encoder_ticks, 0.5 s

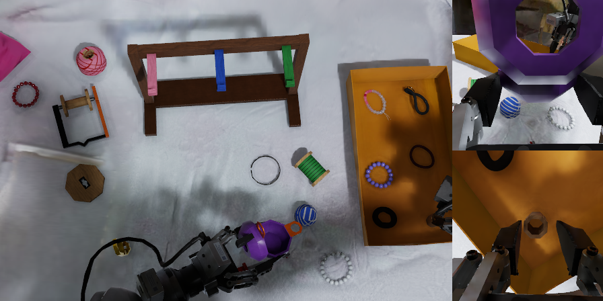R joints 14 27 -89 82 47 -21 -30, 433 -360 49, 13 22 -97, 86 -50 0, 35. L joints 85 -70 -14 -101 -12 -10 40, 341 -26 168, 51 -85 -12, -85 -52 13, 64. Camera 146 40 1229, 32 2 -95, 7 -100 0
2206,2354,1032,2979,2582,1806,1711,35,3010,1248,1887,898,1908,1940,2503,64

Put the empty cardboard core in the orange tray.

2220,2339,1039,2999,2574,1791,1697,37,3016,1252,1882,872,1905,1959,2501,23
